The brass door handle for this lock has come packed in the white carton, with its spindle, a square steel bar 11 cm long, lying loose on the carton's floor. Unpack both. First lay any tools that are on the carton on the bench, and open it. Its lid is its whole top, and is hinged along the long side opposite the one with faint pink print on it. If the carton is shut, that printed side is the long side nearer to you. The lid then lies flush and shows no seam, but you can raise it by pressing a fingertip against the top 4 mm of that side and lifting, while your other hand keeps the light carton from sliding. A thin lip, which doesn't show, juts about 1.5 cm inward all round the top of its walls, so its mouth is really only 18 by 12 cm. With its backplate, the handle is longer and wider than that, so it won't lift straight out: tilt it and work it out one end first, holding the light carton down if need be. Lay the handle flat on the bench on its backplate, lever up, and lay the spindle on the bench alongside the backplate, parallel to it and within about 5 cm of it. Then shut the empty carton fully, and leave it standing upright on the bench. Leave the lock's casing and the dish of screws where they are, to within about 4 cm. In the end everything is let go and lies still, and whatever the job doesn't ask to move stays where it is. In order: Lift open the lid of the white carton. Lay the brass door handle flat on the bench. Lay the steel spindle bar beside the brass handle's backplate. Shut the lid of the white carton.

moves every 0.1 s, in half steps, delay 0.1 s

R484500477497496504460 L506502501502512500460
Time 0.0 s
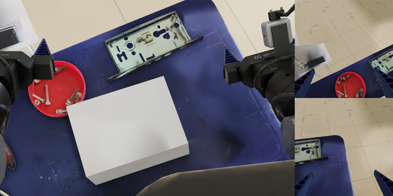C573 R550692340477557579596499529104e577658222 L443662327502557582600499498103e444659220

R467500455496494509460 L512502500504526501460
R460500442494492511460e539488466 L506506499506532501460e420480471
R460498442494490511460e550484469 L508508499506534501460e412474472
R460498442496488511460 L509512497504536503460
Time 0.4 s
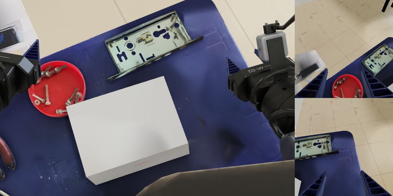C573 R545693333472558576595505531059e580657218 L446661328516554583598499482059e437657217

R458498440496490513460 L512508500506538501460
R460498440494492511473 L508508501506536501474
R460498442494492511490e534482472 L508510499504536499491
R460498442494492511500e539480475 L510506502506536499500
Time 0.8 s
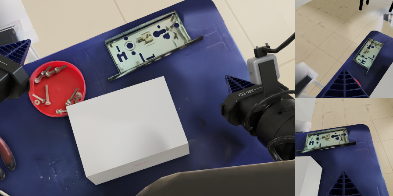C573 R536692320461558571591515538000e585654210 L451663327541551576587502451000e423652215

R458500440494490511500 L509506504506536501500
R456498439494490513500 L516510503504536503500
R460498440496490511500 L518514503501536504500
R460498440496490511500 L532532502492528511500
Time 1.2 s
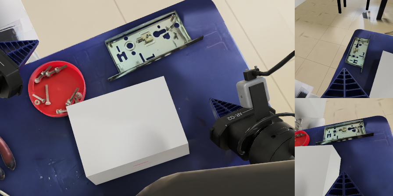C573 R527692308451557566587524543000e590650204 L454664327560548564571505430000e417648221

R460500440494492511500 L542546504484516520500
R460506442494492511500 L553552501480508523500
R460510442494490513500e520480481 L552552503477504524500
R464524443492490513500e525482488 L552550503477504526500
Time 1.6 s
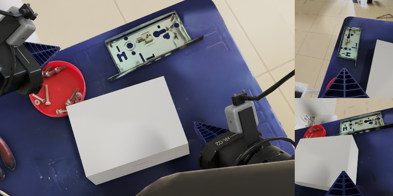C573 R520692298444555562583532547000e591647198 L461672327560561553563505423000e416646229

R465536445492490511500 L552550503479502525500
R469546450490490510500 L553552501479502525500
R472550454490490510500 L555552500477502524500
R475552459492490509500 L552550503477502526500
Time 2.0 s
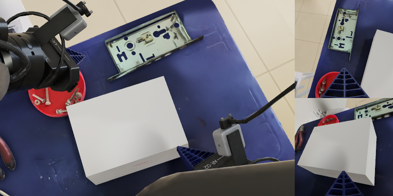C573 R512699286434553554575543551000e596644197 L472685328545580539562504422000e422644242

R473554459492492509500 L552552503477502526500
R484534475495496505500 L551552501477502524500
R496512489 L549552501477502524500
L528532501487500516500
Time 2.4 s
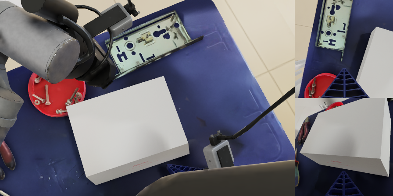C573 R508707280429551548571548552000e599644200 L482696328530592525561502421000e433642255

L526526501489500514500
L522532502487500516500
L535530500485502514500e545468543
L514520501490500510500e523472533
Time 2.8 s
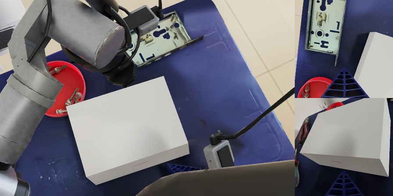C573 R508707280429551548571548552000e599644200 L487701329521596517560501420000e442639262

L512514502494500509500
L514516501494500509500
L516514501495500507500
L510512502495500505500
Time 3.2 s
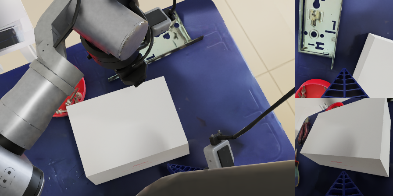C573 R508706280429551549571548552000e599644200 L491705329513599511560500420000e448634268

L508510501495500505500e515478519
L508508501495500505500e513476519
L503508505497500506500
L506508501497500506500
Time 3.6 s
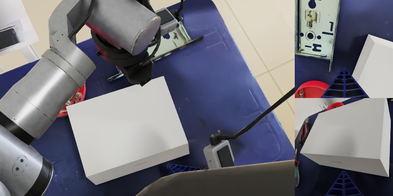C573 R508706280429551549571548552000e599644200 L492707329510599507560500420000e452631271

L510506500
L504504501
hold
hold
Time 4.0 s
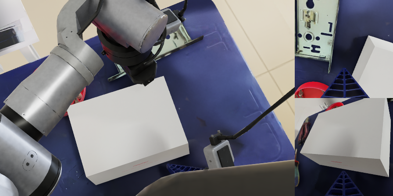C573 R508706280429551548571548552000e599644201 L493709329508599506560500420000e455630272

hold
R499510518 L510506490
R499518536 L520512477
R498514536 L518510477
R495506528 L509504485
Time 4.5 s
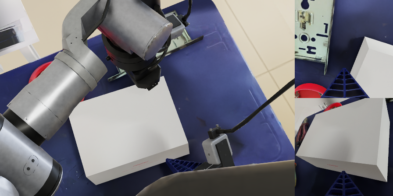C573 R508708284429551548570548552000e599645204 L495710327508599506560500420000e455631271

R495500515 L501500496e493490507
R497496514 Le492486509
R499490514 L499500496
R499484514 L499502496
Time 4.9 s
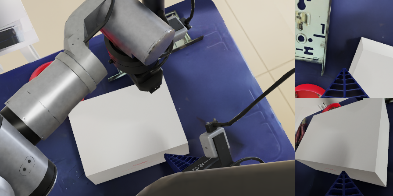C573 R507709285429552547570549552000e598647206 L496710326508599507560501420000e454630271

R499480514 L501502496
R499478514 L499502496
R499476514 L499502496
R497474514 L501502496e494486509
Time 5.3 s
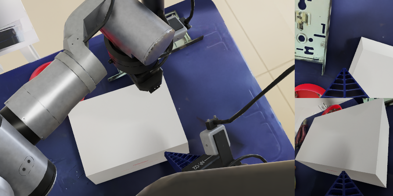C573 R507707286429552547570548552000e598647206 L496710326508599507560501420000e454630272

R497468514 L501502496e494486509
R497462516 L499502496
R497456518 L501502496
R496458520 L501502496
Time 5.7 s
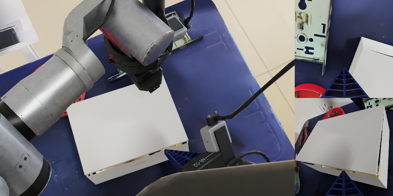C573 R507702286429553547570549552000e597647205 L496710326508599507560501420000e453629272

R496464520 L501502494
R497470518 L501502494
R497472518 L501502494e497490508
R499476518 L503502494e497488508
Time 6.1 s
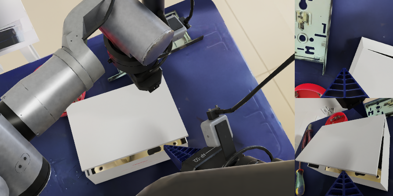C573 R506697287429553547570549552000e596647205 L496710326508599507560501420000e453629273

R499480516 L501502494
R499482516 L503502494
R499482516 L503502494
R499482516 L503502494
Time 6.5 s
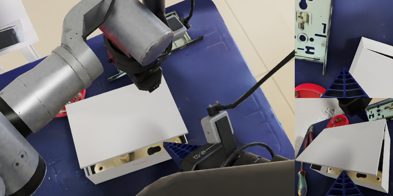C573 R506694288429552547570549552000e596647205 L496710326508599507560501420000e452627273

R499484514 L503502494
R500490512 L503502494
R500494510 L503502492
R500496510 L503502492
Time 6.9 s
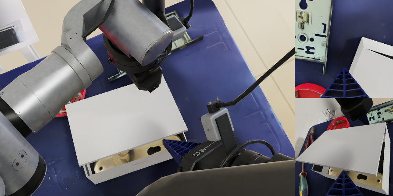C573 R505692289429552547570549552000e596648205 L496710326508599507560501420000e452627274

R500496510 L503502494
R500496510 L503502494
R500496510 L503502492
R502496511 L503502492
R502496511 L503502494
R500496510 L503502494
R500496510 L503502492
R502496511 L503502492
R502496511 L503502494
R502496511 L503502494
R504494501 L492484509
R506492491 L481466525
R508508489 L463450536
R507526493 L451446534
R509534496 L452448528
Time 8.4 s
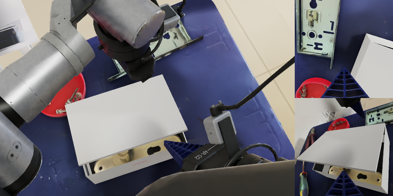C573 R506692288429551549570548552000e596647204 L491703330508600505560499420000e450623275

R503524509 L457448527
R493510525 L454446528
R488502532 L454446528
R489468537 L452442530
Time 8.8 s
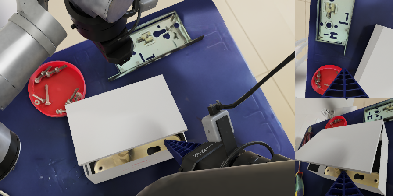C573 R506696290429551548570548552000e596648206 L483695334508600505560499420000e445619277

R489436541 L446438531
R484422552 L464460522
R484434554 L488484510
R488452545
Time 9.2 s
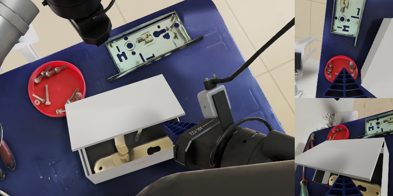C573 R503686298429552548570549552000e593652214 L473685338508599506560500420000e441613278

R485458550
R484462556
R480464565
R480472564
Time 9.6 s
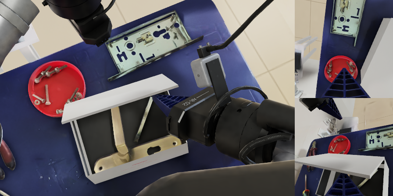C573 R500677308429551548570548552000e589655227 L474685338508599506560500420000e441613278

R480480565 Le499486504
R480486564e489494573 Le497486504
R488494543e499492551 L495500503
R490500533
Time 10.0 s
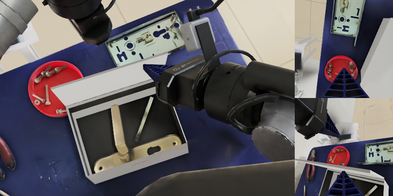C573 R496674319429551548570549552000e585655239 L474685338508599506560500420000e440612279

R488502532
R488500532
R493500527
R494500521e504492523
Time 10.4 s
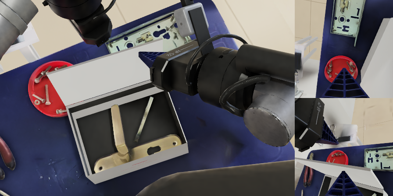C573 R494674326429551548570548552000e584654246 L474685338508599506560500420000e440612279

R498498512e507494518
hold
R501498496
R501494492
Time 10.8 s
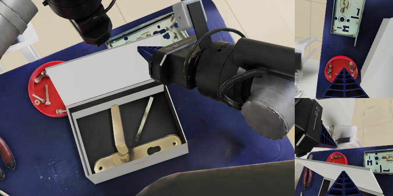C573 R494673328429551549570548552000e584653248 L474685338508599506560500420000e440612279

R504494491
R505494493
R505494493
R505494493
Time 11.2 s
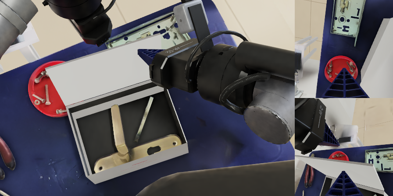C573 R494672326429551548570548552000e585653247 L474685338508599506560500420000e440612279

R505496497
Le499490504
Le499490504
L496500501
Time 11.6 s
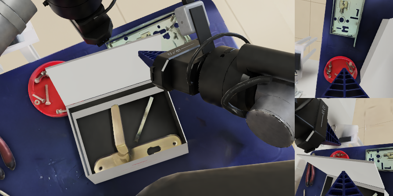C573 R494671325429551548570548552000e585653247 L474685338509599506560500420000e440611279

hold
hold
hold
hold
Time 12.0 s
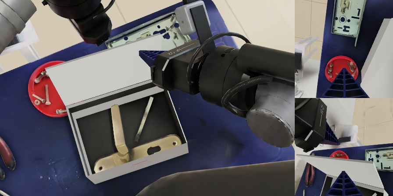C573 R495671325429551548570548552000e585653247 L473685339508599506560500420000e439611279

hold
hold
hold
R499504492494502491540 L478498498
R499510484489504484540 L456498496
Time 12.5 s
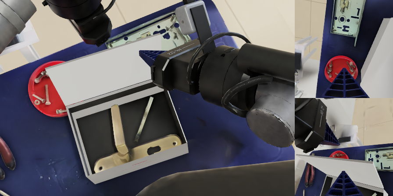C573 R495672325430553548572548551005e585653247 L473685338508599506560500420000e439611279

R491506474487504479538 L444502494
R491510472486506477518 L453502491
R489502482491502484505 L469502492
R493502484492502488500e492488535 L475502493
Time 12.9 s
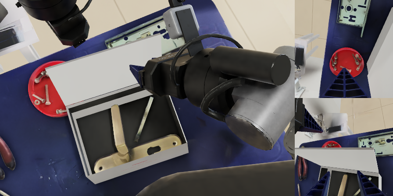C573 R495674320441567545580541543047e580653253 L463684338508599507560500420000e432611276

R496506487492504488500e496486536 L477500494
R496506487494502487500 L474500495
R496506489494502489500 L480502496
R494504489496502491500 L485502495
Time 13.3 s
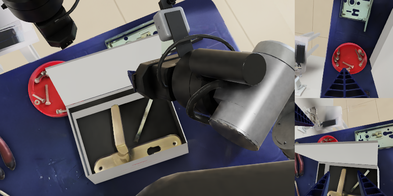C573 R495675318449574543585536539047e578650259 L458684337508599506560500420000e429611275

R497502493e506488521 L491500496
R496504491497500495500e509484528
R497506491494500491500
R496506487492502488500
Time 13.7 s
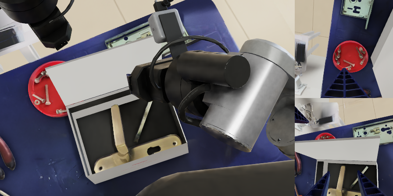C573 R495676317452577543587534537047e577648262 L457684337508599506560500420000e427611274

R496506489494502491500
R496504491495502493500e501480529
R497502495e508482524
hold
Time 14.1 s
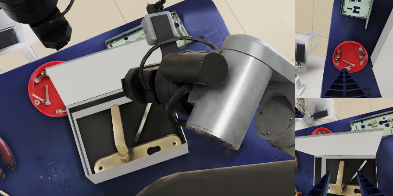C573 R495677314458582539590530533047e575646267 L457684337508599506560500420000e427611274

hold
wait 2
R488506490498498500500e495498505
R463520467488496498500e480490519
R438540436479494492500e461478534
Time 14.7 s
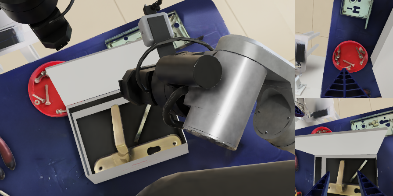C573 R493678313459583537590529533047e574644270 L457684336508599506560500420000e427611274

R430556416474494485500e443466547
R443568408476498475500e434456549
R474574422482504466500e430448548
R502574442489508461500e432446540
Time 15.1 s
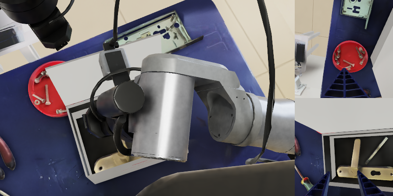C573 R482688298467592523592526529047e565638277 L457684336508599506560500420000e427611274

R525566472497512463500e441450532
R532548494503514470500e455458522
R524526504506510481500e471472513
R510510502503502492500e487488504
